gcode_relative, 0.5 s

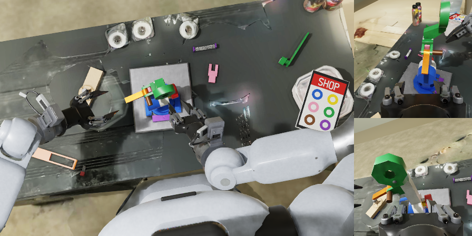R 360 -41 236, 72 26 -65, 7 -95 -30, 39. L 400 139 233, 29 -73 -62, -94 -35 -3, 62. Camera 118 1 1500, 16 -3 -99, -18 -98 0

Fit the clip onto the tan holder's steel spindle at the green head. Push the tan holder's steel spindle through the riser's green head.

T1 G91 G1 X11.8 Y-39.2 Z-48.6 A-4.8 B-2.8 C-5.9 S40.2
T2 G91 G1 X-1.1 Y38.2 Z-49.1 A-3.5 B-2.0 C9.8 S61.8
